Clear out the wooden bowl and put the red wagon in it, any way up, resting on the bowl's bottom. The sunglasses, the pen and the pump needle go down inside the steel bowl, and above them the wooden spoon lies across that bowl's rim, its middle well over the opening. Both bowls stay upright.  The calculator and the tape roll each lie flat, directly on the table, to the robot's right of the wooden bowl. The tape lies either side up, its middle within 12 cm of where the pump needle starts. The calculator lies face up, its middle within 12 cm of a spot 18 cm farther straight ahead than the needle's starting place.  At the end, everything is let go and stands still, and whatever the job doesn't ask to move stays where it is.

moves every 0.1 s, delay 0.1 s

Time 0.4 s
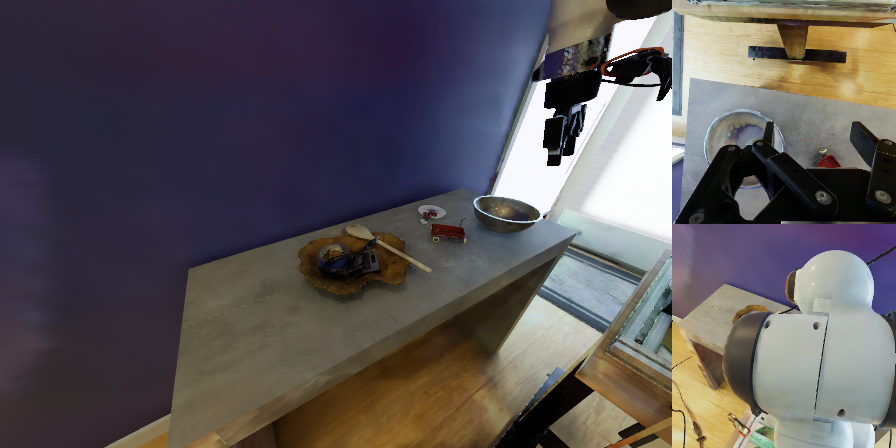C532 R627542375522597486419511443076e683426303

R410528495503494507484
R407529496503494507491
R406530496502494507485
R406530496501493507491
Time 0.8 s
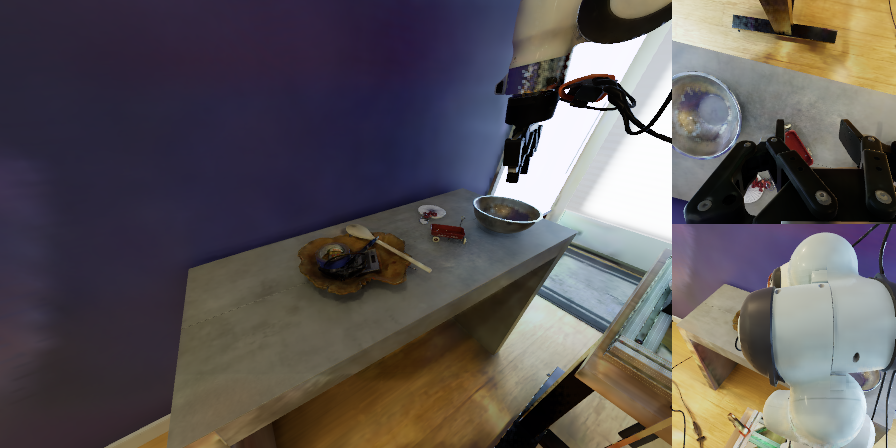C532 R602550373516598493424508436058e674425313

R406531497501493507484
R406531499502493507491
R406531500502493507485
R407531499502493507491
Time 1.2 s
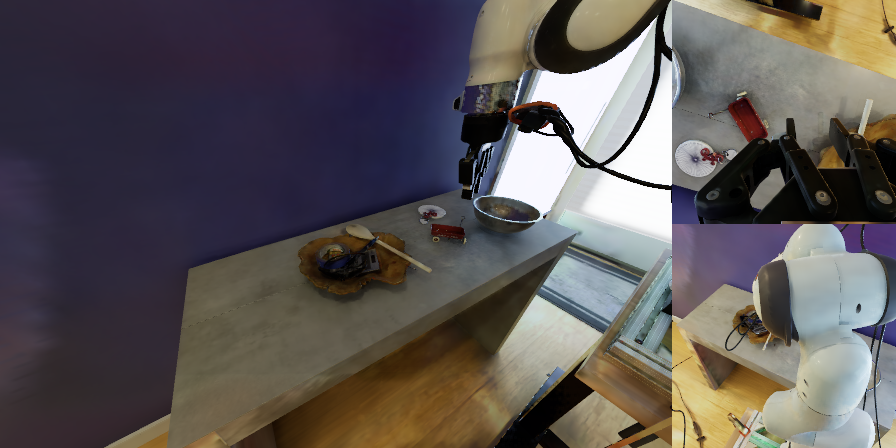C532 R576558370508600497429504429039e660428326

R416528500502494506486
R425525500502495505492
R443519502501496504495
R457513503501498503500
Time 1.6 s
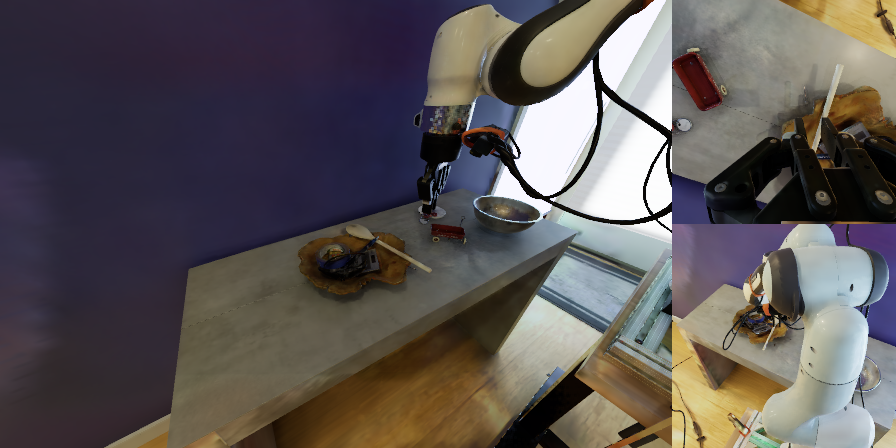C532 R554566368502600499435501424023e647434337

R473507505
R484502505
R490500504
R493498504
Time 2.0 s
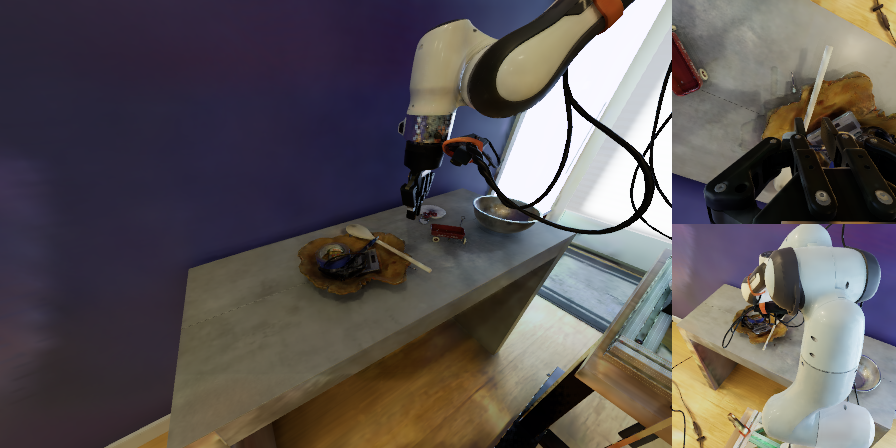C532 R546569368501600499436499423023e642438341

R495498503
R495499503
R496499502
R497500501
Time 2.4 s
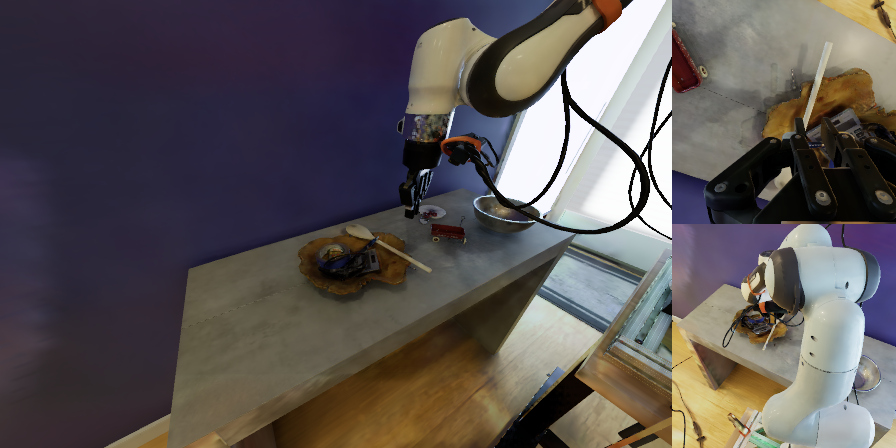C532 R546568369500600500436500423023e641438341

R498501501
hold
hold
hold
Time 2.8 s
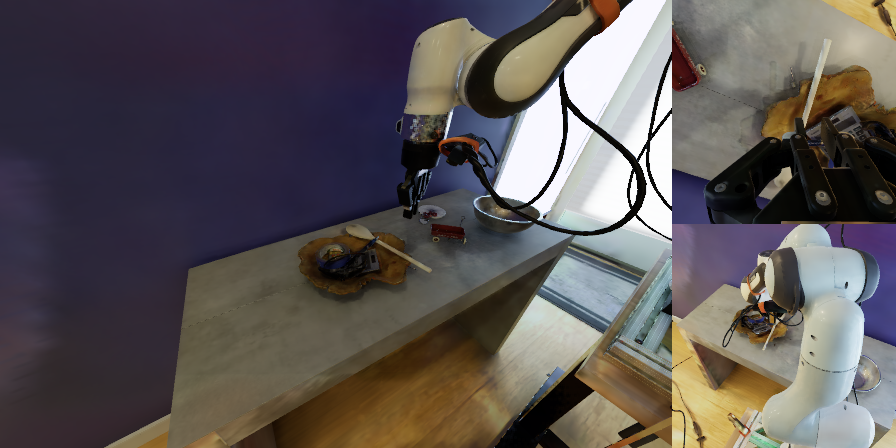C532 R545568369500600500436500423023e641439342

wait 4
R502501500499503499494
R502502500498507498494
R505507500494517495500
R507511499491526492500
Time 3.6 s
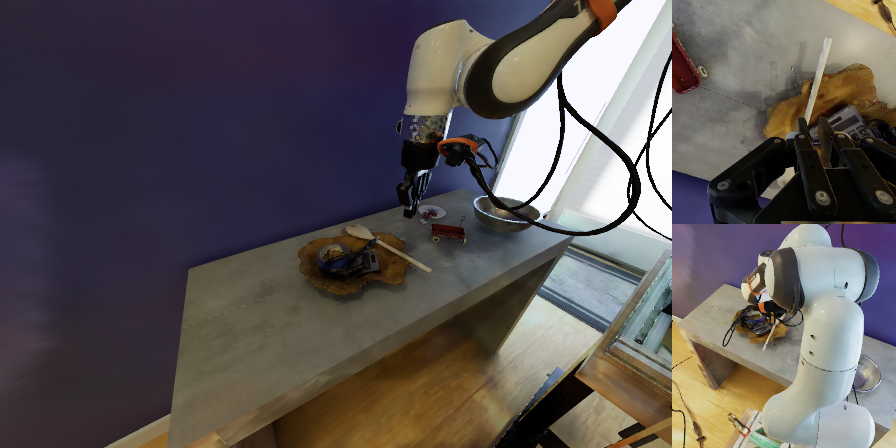C532 R545569370501600500432500426017e640439342

R508516498486536490500
R508519497482542490500
R507521496479546491500
R507521496477548492500
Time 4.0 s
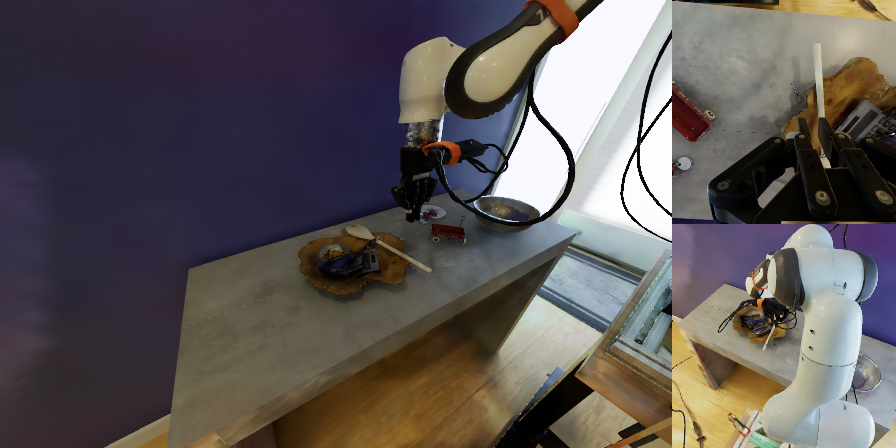C532 R548573370506599487411500455017e638442346

R507520497476548495493
R507519497476549498493
R507517497476549501500
R507517497477549504500
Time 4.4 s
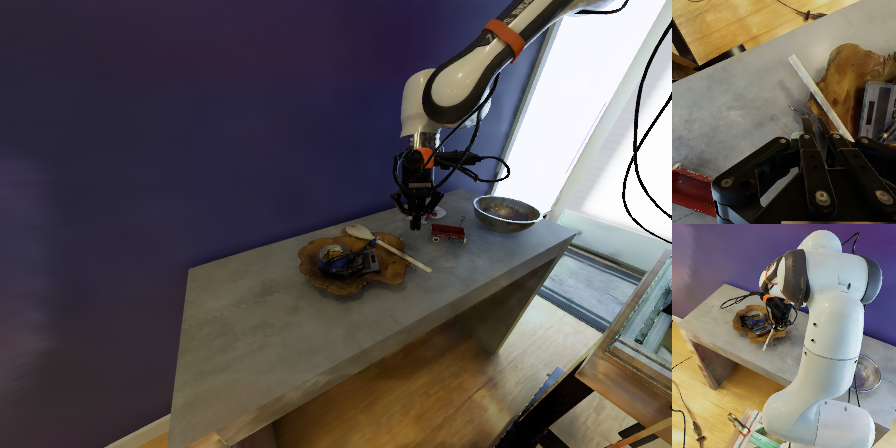C532 R550580370498593463400499503010e637446352

R508517496478549507500
R509517495479550509500
R510517495481549511494
R512517496483548513494
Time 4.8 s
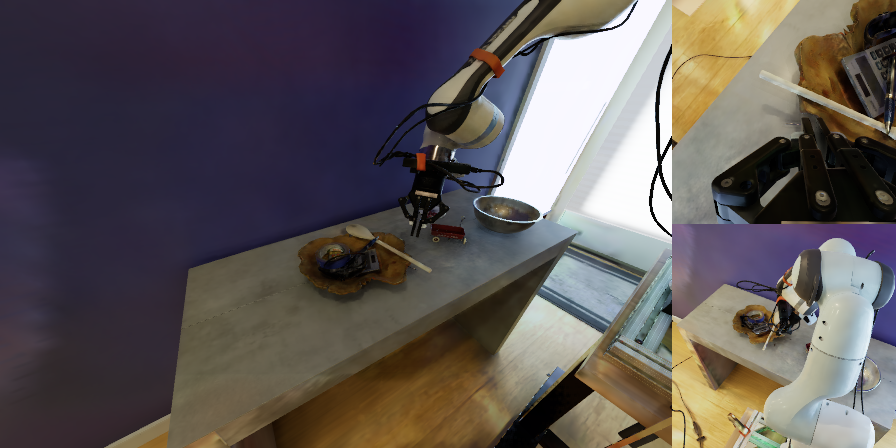C532 R551587371469582451415499553009e641448359

R512515497486545515500
R512511497491532511500
R511510498493530511500
R507505499496523509500
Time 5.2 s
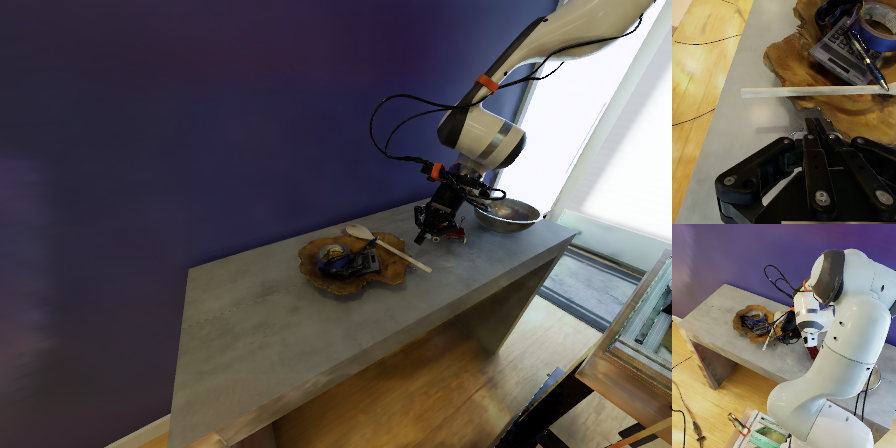C532 R554592371440569460446501584004e647451367

R504507499496526510495
R504511500497529512514
R496518499498524510500
R488523497499518509500
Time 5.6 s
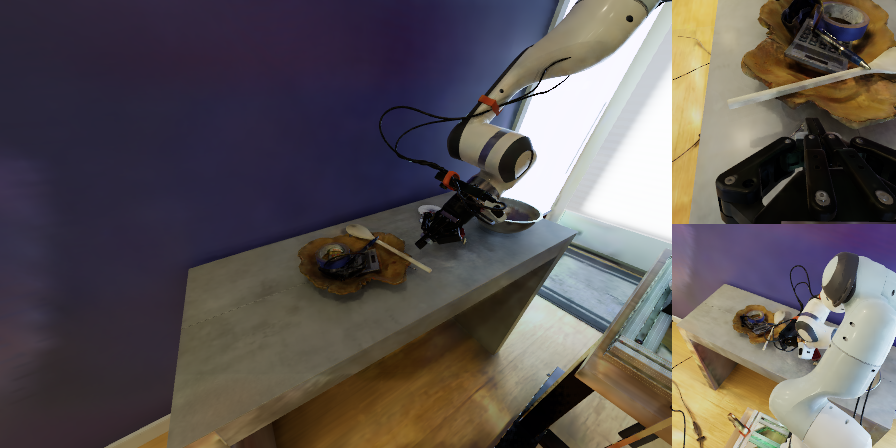C532 R554596371424561476471501596007e650454372

R479524497499510506493
R472524499500505504486
R471518500501503502489
R473512500
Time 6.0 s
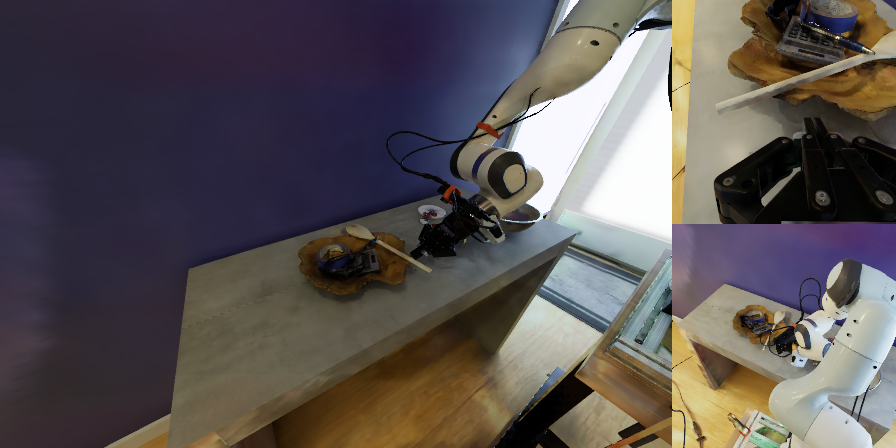C532 R550603369419556483481502598005e648462377

R479508500
R484507501
R490507502
R493508503
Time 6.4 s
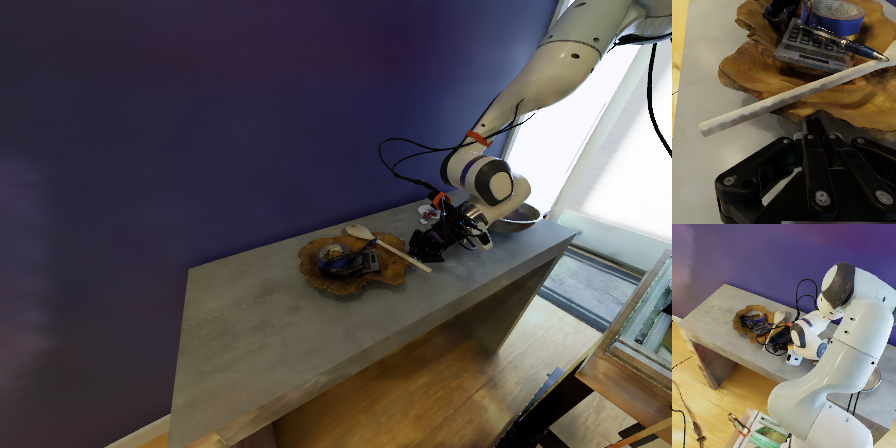C532 R544606368418555483481502598004e643467378

R497508503
R498507503
R499505502
R499504502
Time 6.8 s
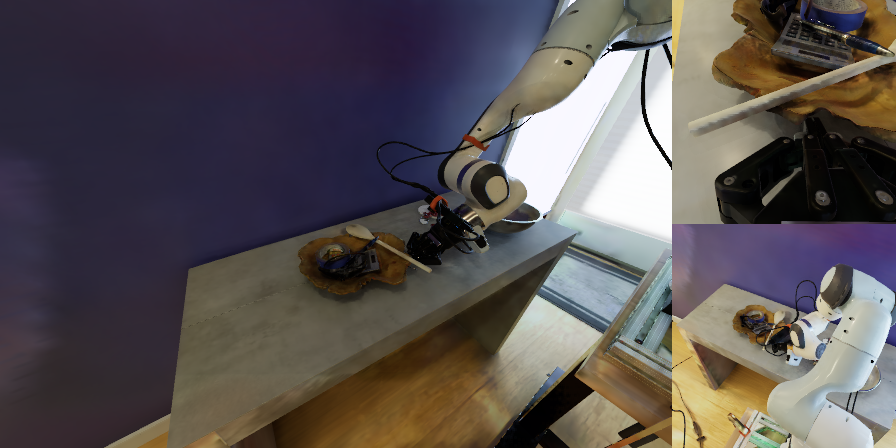C532 R543608369418555484481502598004e642469379

R498502502
R498500502
R499500502
hold
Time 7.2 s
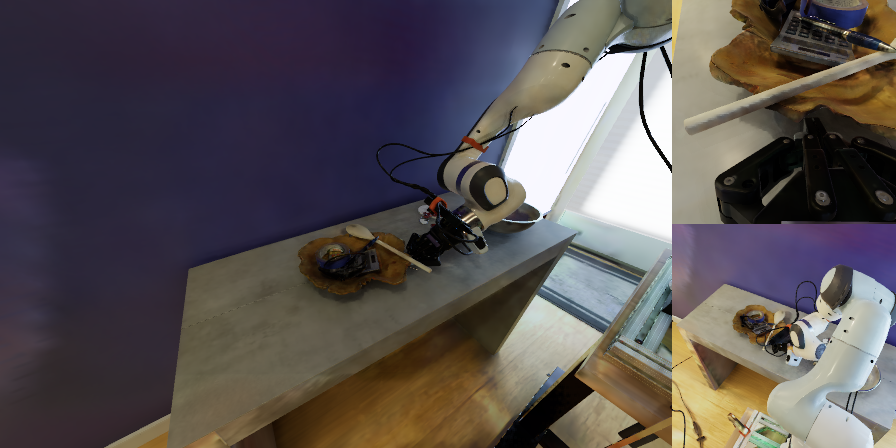C532 R543609369418556484481502598004e642470379

hold
hold
hold
hold
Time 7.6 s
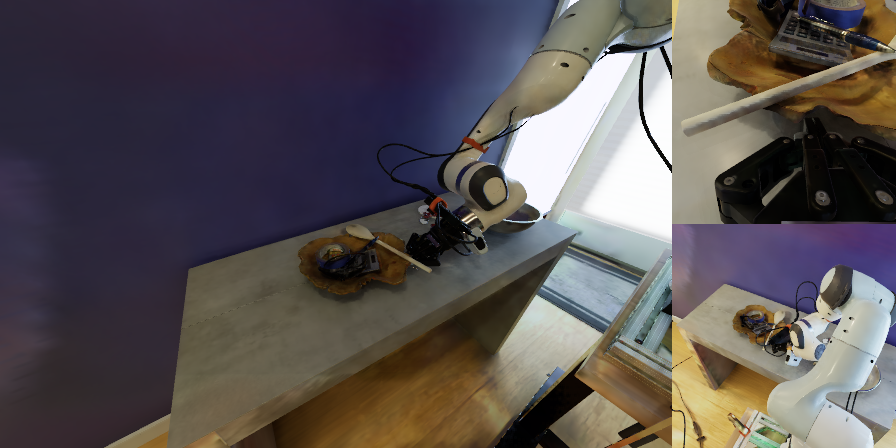C532 R543609369418556485483500598004e641470379

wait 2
R504499500
R508499501
R512499502
R516499502
R521499503
R524499504
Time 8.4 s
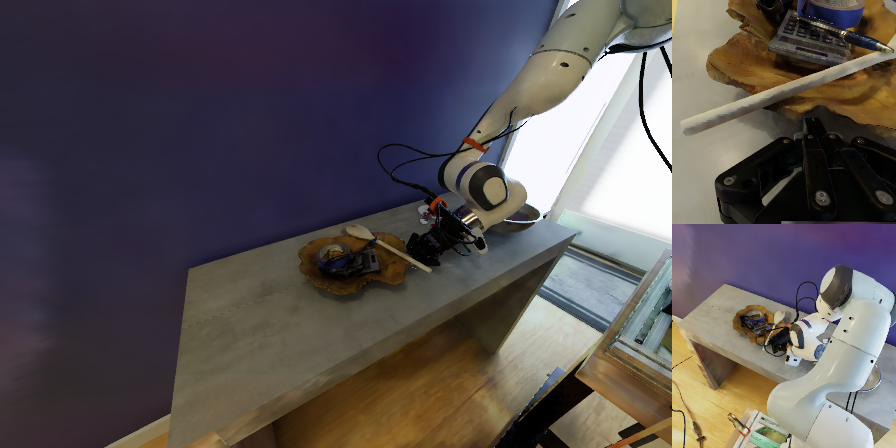C532 R543609369418556486483500599004e642470379

R527499503
R528499502
R528499501
R528499501
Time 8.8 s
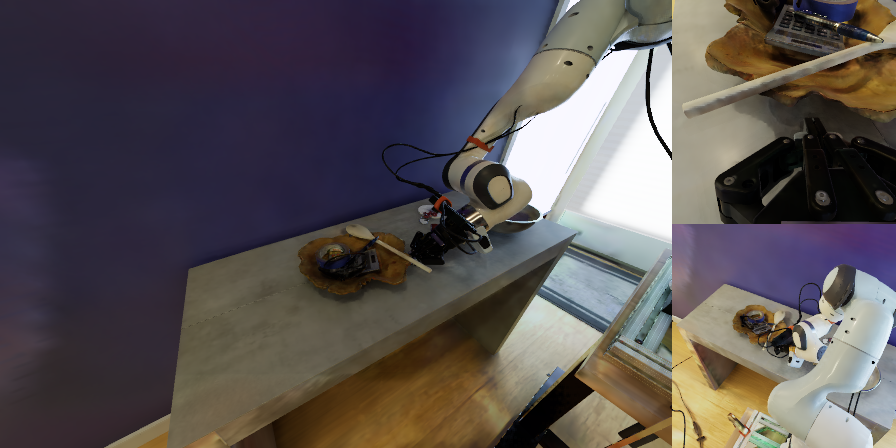C532 R547609371418556487484500599004e644468380

R527499500
R526499499
R522497498
R518495497
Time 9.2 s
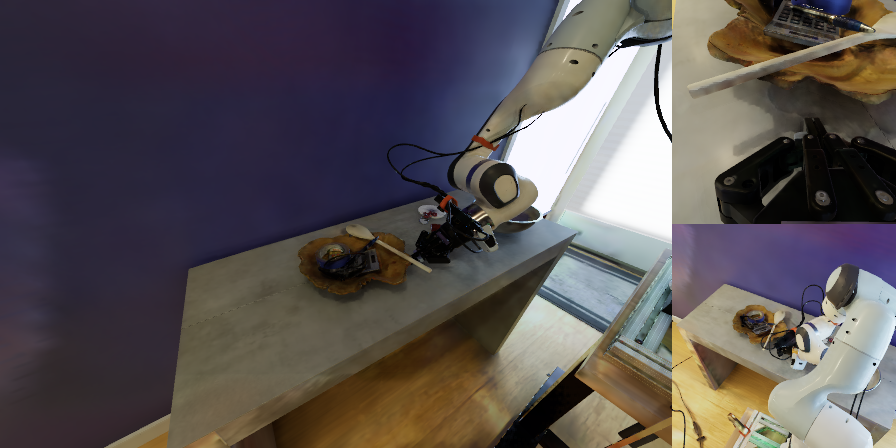C532 R551609372418556487484500599004e646467380

R513489496499498500514
R508483495499497500505
R506479495500491498500
R505477494500486496494
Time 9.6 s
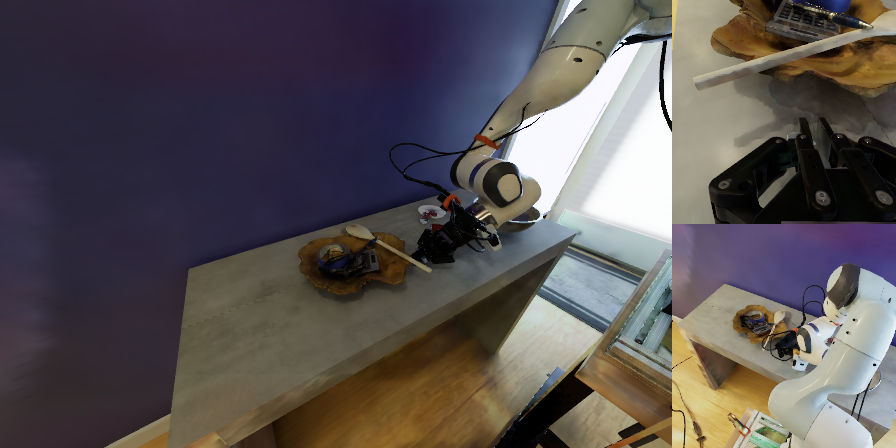C532 R553608372419557486483499598012e647466379

R505479494501477491500
R504482496501479492500
R503485498502476490500
R503489497502481491500
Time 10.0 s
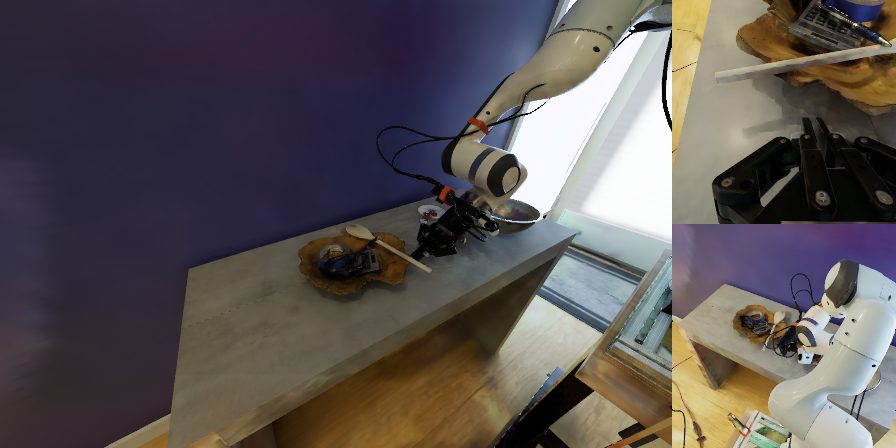C532 R554604371427562472462498593009e647462377

R504491495504475489500
R504493494503479490500
R506493495506471487500
R507491494509463486506
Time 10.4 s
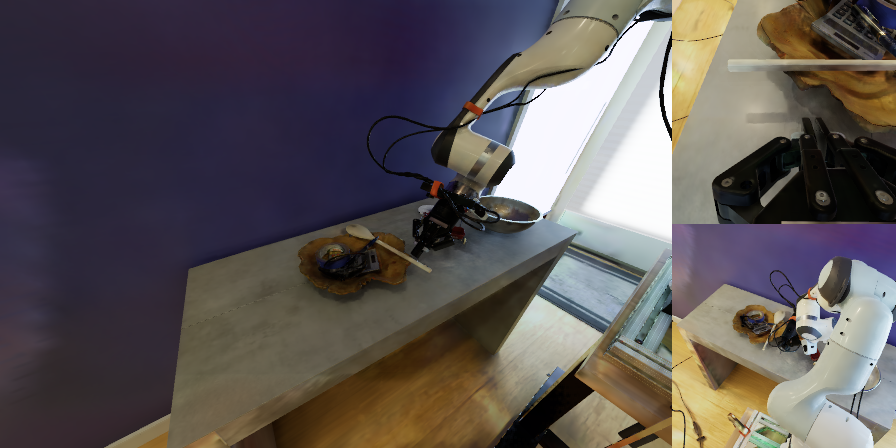C532 R554603372441570460441497581009e644459373

R508490494511456485506
R509488494514454486500
R510489495516453487500
R513490496517452489500
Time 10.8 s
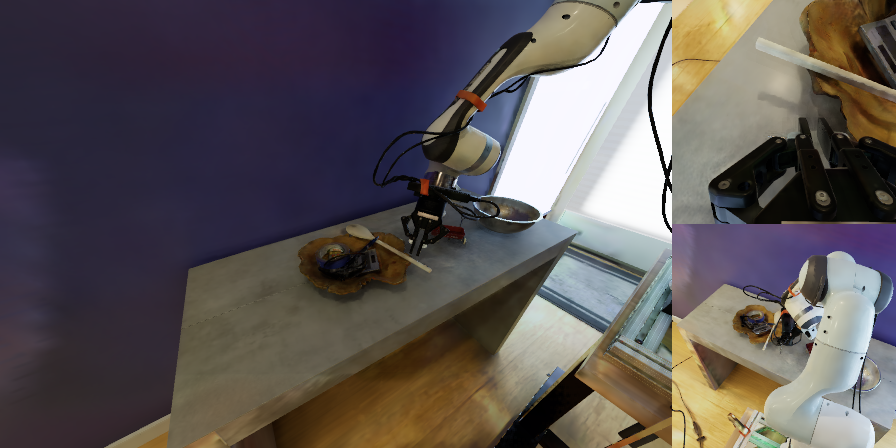C532 R553601371470582452411495546016e636457365

R515492498518452490500
R517493500519452493508
R518493501519452495508
R519493501519451498505
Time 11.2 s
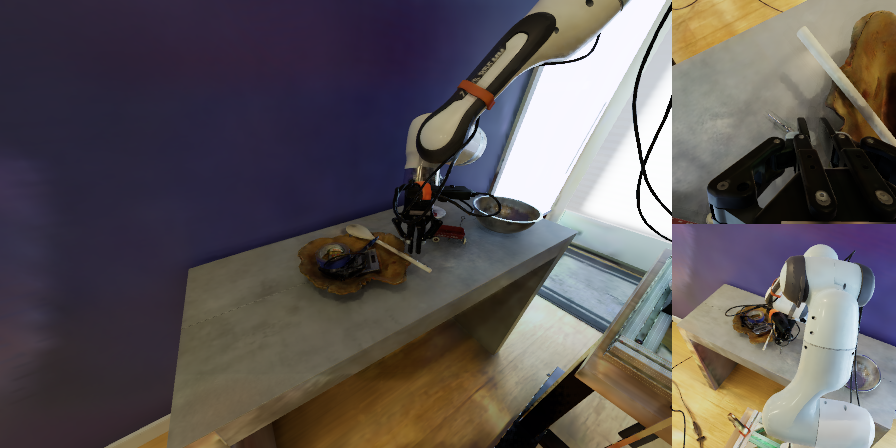C532 R553600370497593463400495498021e630455356

R519492503519450501500
R520492504518450504500
R521492504518450506500
R523493503515456507500
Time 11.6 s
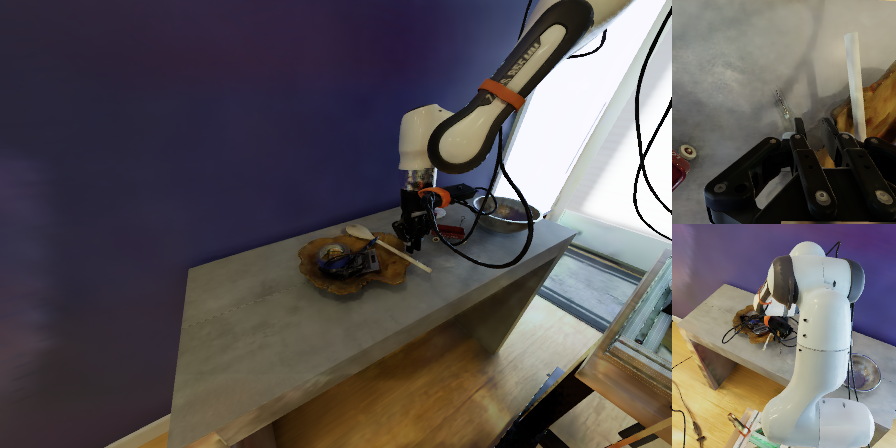C532 R552598371506599484414497449024e628452350

R523493502512461507500
R523494502509471505500
R522495502506478503500
R520496502504487500500
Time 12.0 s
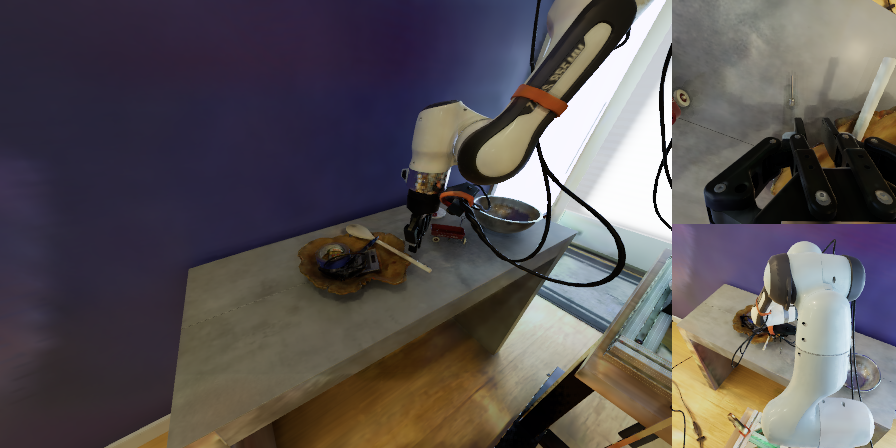C532 R553597371500600497438497422024e630448347

R518497502503492499500
R517498502502495498500
R517499502501496498500
R517499502501497498500
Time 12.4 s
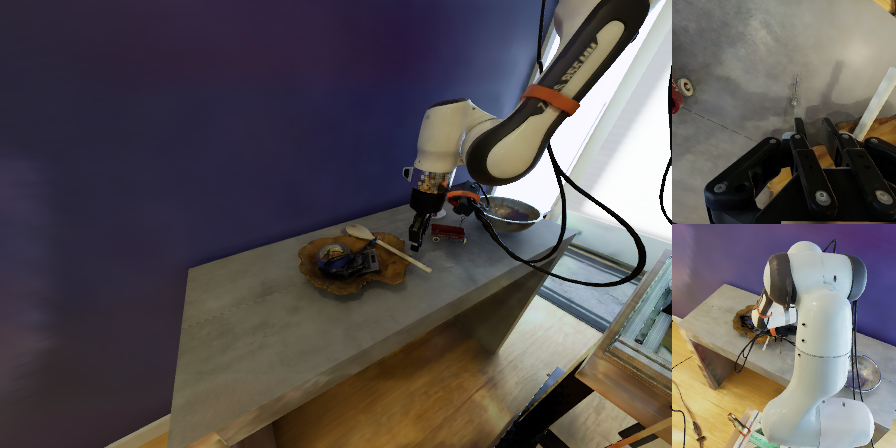C532 R554596371498600499444498417024e631447346

R516499502501498498500
R514499502
R510499501
R505499501
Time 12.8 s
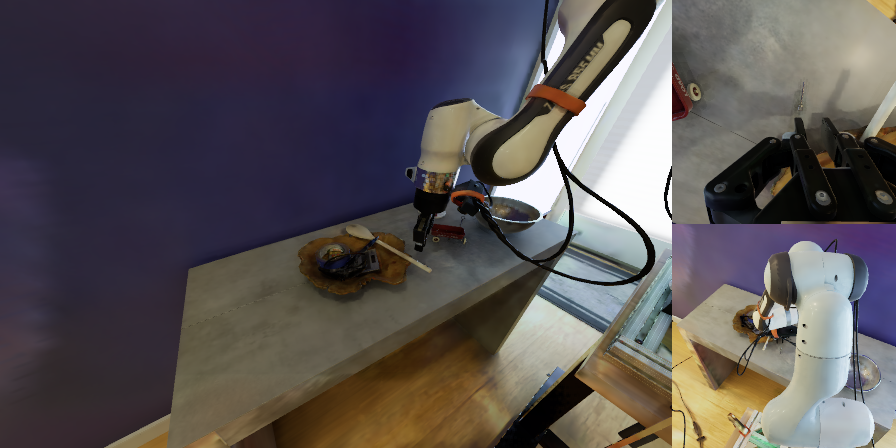C532 R557596372500600500446499416024e632446346

hold
hold
R498501499
R498501499
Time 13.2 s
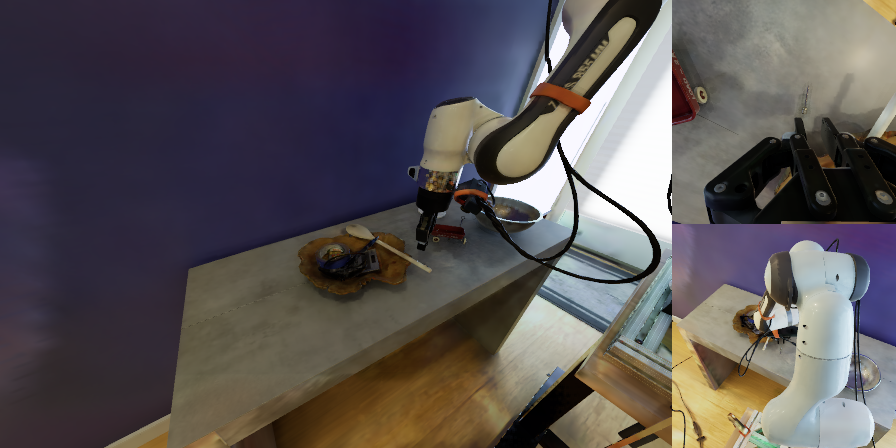C532 R558595372500600500446500416024e633446346

R498501499
R498501499
R498501499
R498501499
R498501499
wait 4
R499504501500497500500
R498507501500493500500
R497517501500488500500
R497526502500484500500
R497534502500487500500
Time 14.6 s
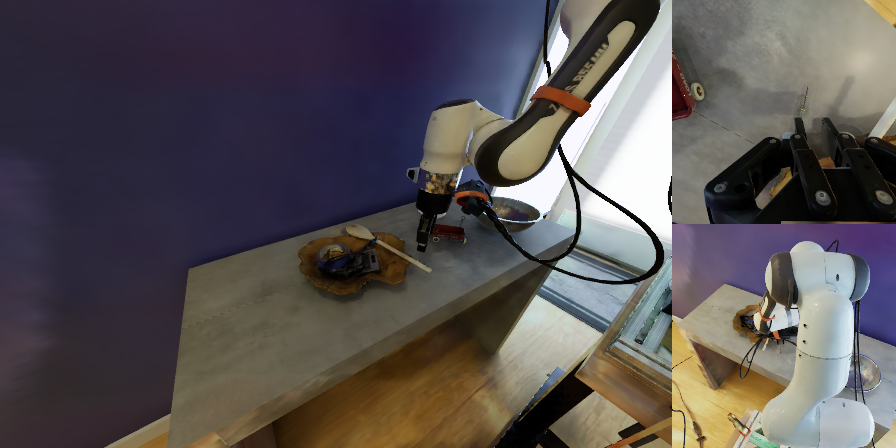C532 R558597371500600500451500413024e632447347

R496538502500491500500
R496533503500495499500
R497526505500496499500
R497517506
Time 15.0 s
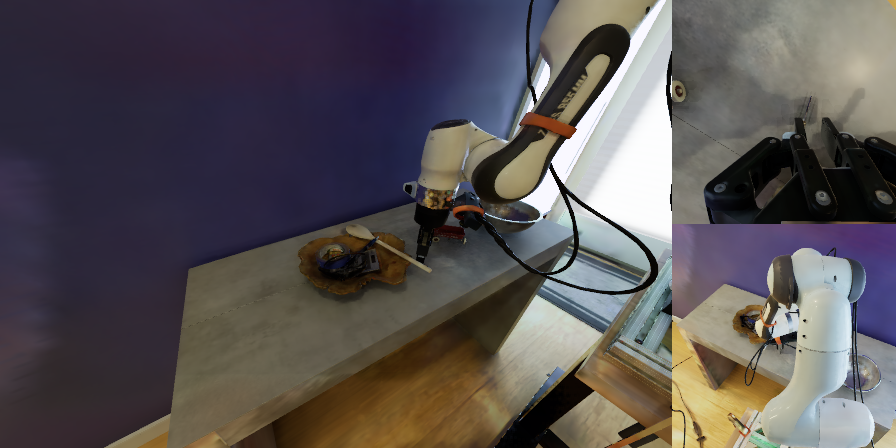C532 R558606370500600499457499410024e628452350

R497511506
R497506506
R498504506
R499503506
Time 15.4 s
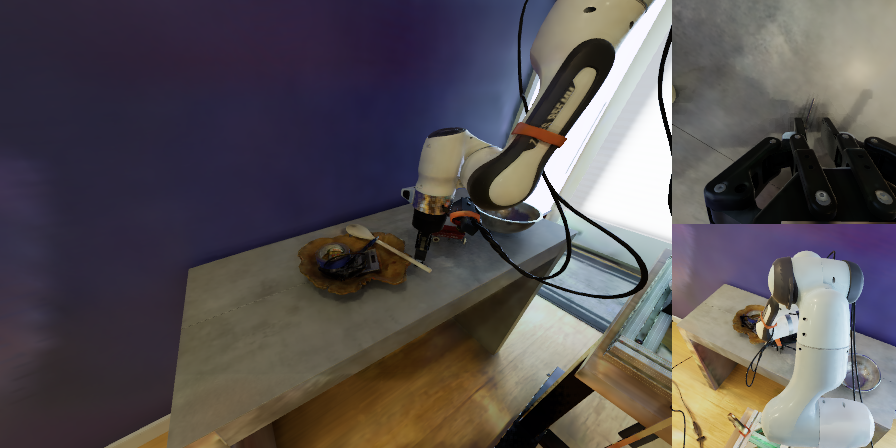C532 R557609370500600499458499409024e626454352

R499503505
R500503505
R500503504
R499502502
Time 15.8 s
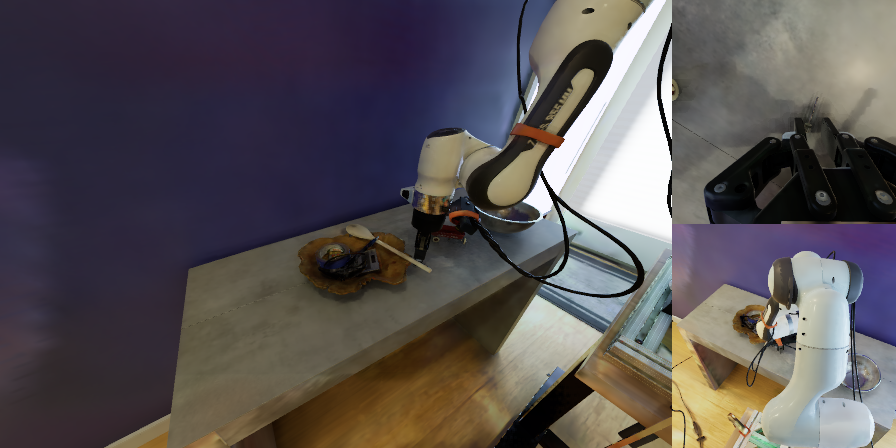C532 R557609372500600499459499409024e626455352

hold
hold
hold
hold
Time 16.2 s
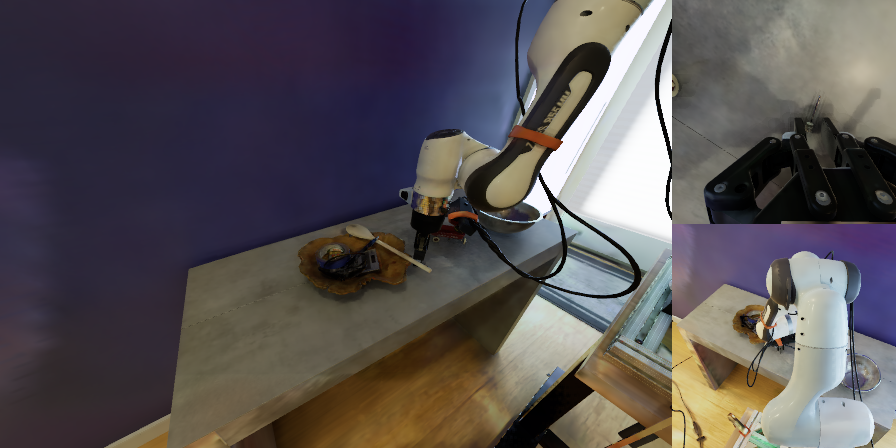C532 R557610372500600500460500408024e625455351

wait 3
R501501500
hold
R501502500
R500502499
hold
R500501499500501500475
R500501500500501500475
R500501500500501500479
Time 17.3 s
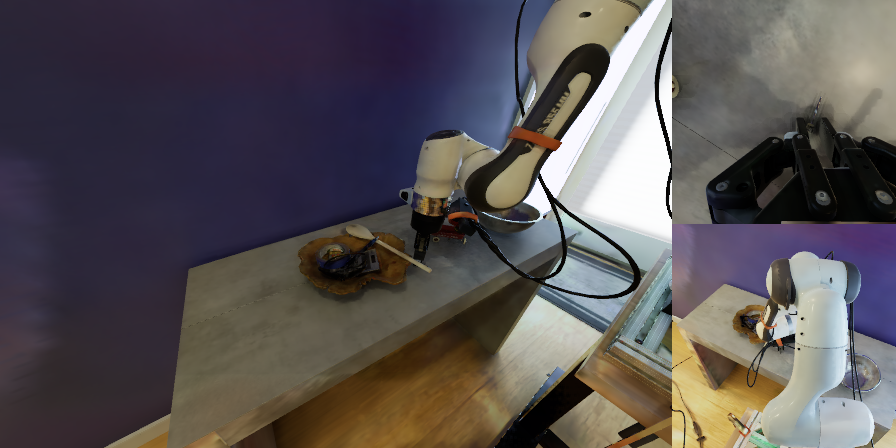C532 R557610372501600500460500408016e625455351

R500501500500501500489
R500500500500501500493
R500500499500501500492
R500500499500501500492
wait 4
R500498499
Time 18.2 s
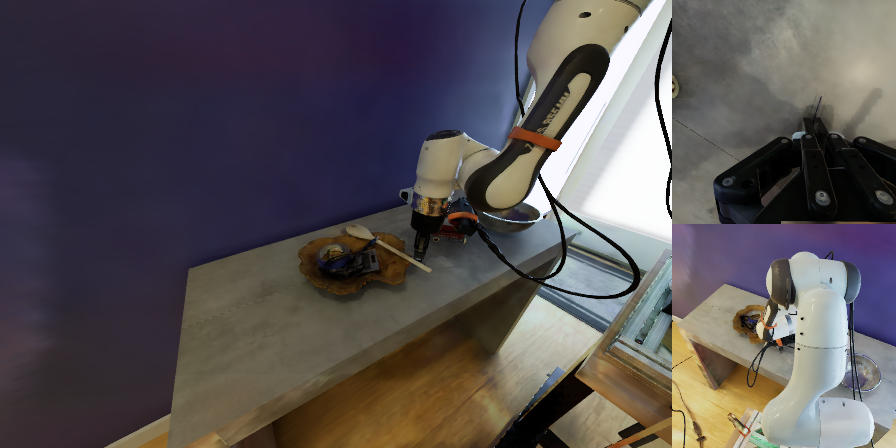C532 R557610372500600500460500409007e625455351

R500495499
R500493500
R500490500
R500483500
R501477500
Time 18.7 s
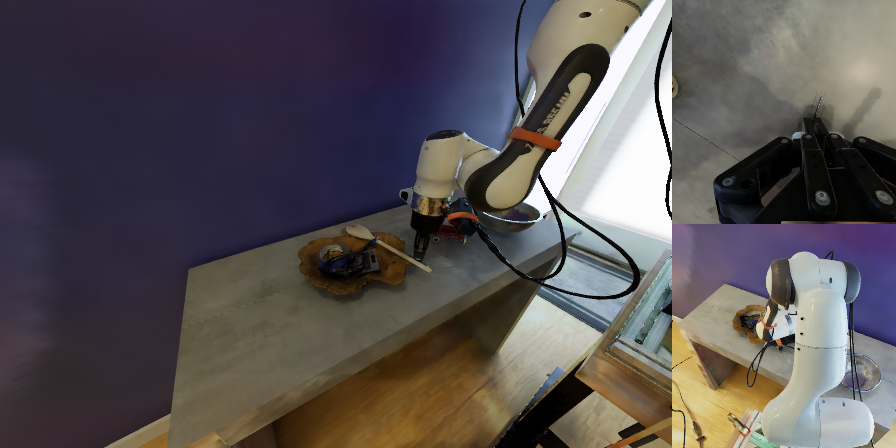C532 R557610372500600500459500409007e625455351

R502457499
R504440498
R507431496
R511428495
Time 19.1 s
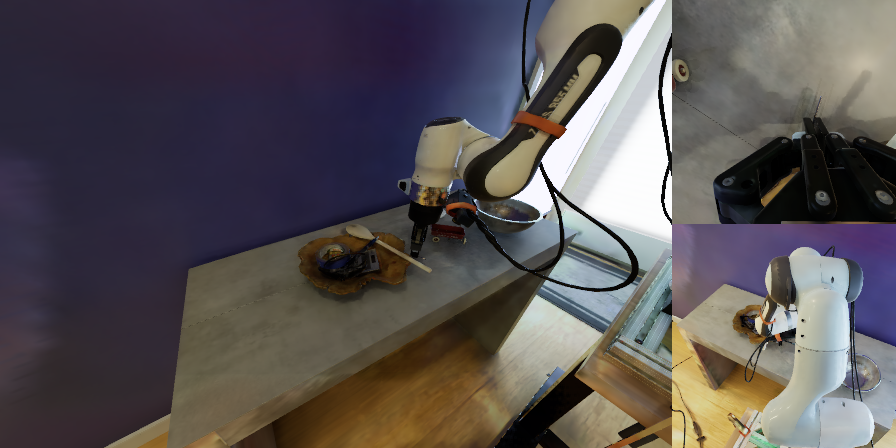C532 R554602373499600501458500409007e629451349

R523439499498498498493
R532451503498497498493
R553467514498498498493
R570477524498498498493
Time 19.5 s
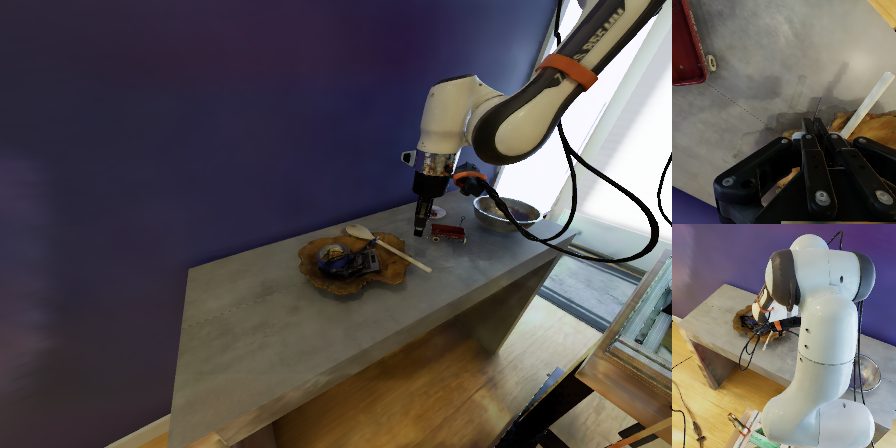C532 R556585375498600501457500410007e638442344

R584485531499498498493
R590489534
R590490534
R590491534500498500493
